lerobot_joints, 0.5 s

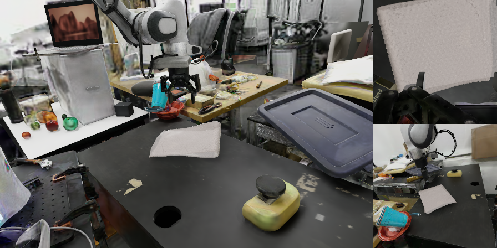R joints 4 23 7 -112 -10 133 -23, 595 100 166, -3 -8 -100, -64 77 -4, 87. Camera 224 -651 477, 41 81 -43, 87 -49 -9
{"j1.pos": 4.2, "j2.pos": 23.2, "j3.pos": 6.9, "j4.pos": -112.2, "j5.pos": -10.4, "j6.pos": 133.1, "j7.pos": -23.2, "grip.pos": 100}

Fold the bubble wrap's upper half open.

{"j1.pos": 4.1, "j2.pos": 40.5, "j3.pos": 8.4, "j4.pos": -93.4, "j5.pos": -10.3, "j6.pos": 133.0, "j7.pos": -30.3, "grip.pos": 100}
